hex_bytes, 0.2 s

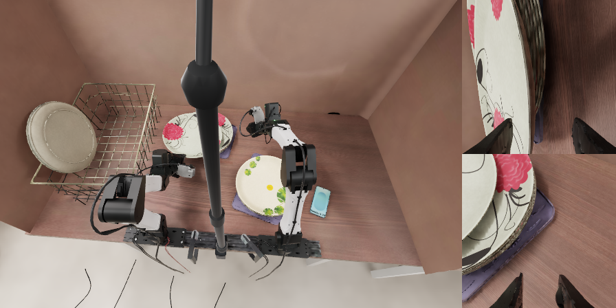R 113 832 689, -45 71 54, 85 15 51, 21. L -206 895 543, 31 57 76, -17 82 -55, 43. Camera 964, 2 84 54, 100 -2 0

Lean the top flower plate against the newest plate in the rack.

800800800800800800CA57DE7EB8E98137FA7FD8FF
